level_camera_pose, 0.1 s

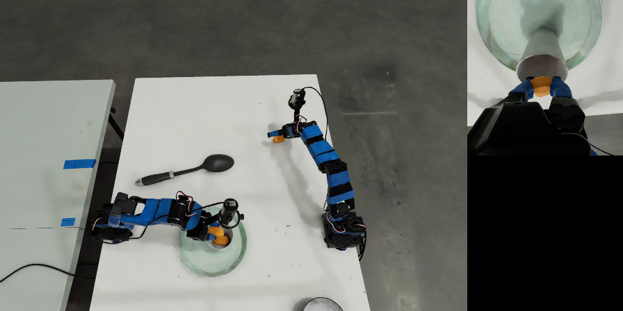R 178 792 513, -15 89 44, 98 9 17, 68. L -58 711 163, 39 92 -8, 19 0 98, 24. Camera 844, 0 88 47, 100 1 0
R544698378485589544598509517068 L486678291539592492519500598024

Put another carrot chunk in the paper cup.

L488682289537593493520500598000
